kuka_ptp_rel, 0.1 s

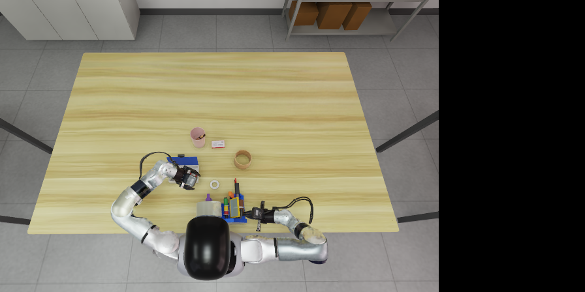R joints -11 -103 67 -20 44 -40 34, 131 -134 126, 13 85 -51, -99 15 -1, 0. L joints -80 73 -76 -8 -38 2 -64, 255 71 181, -7 -60 -80, 89 -40 22, 52. Camera 14 -26 1101, 40 0 -92, 0 -100 0

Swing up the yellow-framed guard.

R: PTP_REL {A1 -0.59, A2 -0.75, A3 -0.43, A4 -2.85, A5 -0.01, A6 2.12, A7 -1.28}
L: PTP_REL {A1 1.16, A2 0.82, A3 0.35, A4 0.96, A5 -2.75, A6 0.02, A7 0.48}
L: GRIP(58.3)
